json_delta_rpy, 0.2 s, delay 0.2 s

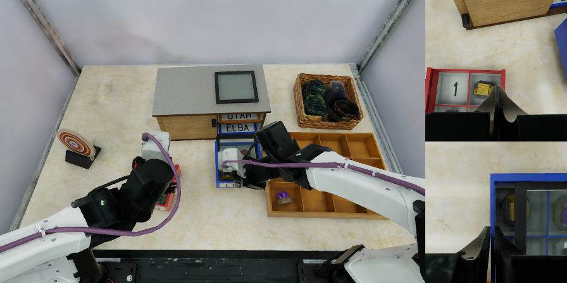R 233 -57 62, 2 73 -69, 100 2 5, 4. L 255 129 124, 86 -12 -49, -14 -99 -1, 0. Camera -5 -5 709, 50 2 -87, 0 -100 -2

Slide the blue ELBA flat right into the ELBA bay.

{"right": {"position": {"x": 5.4, "y": -2.3, "z": -1.0}, "rotation": {"roll": 0.0, "pitch": -0.1, "yaw": -0.1}, "grip": 0.00}, "left": {"position": {"x": 0.3, "y": -0.2, "z": 0.3}, "rotation": {"roll": 0.0, "pitch": 0.2, "yaw": 0.2}}}
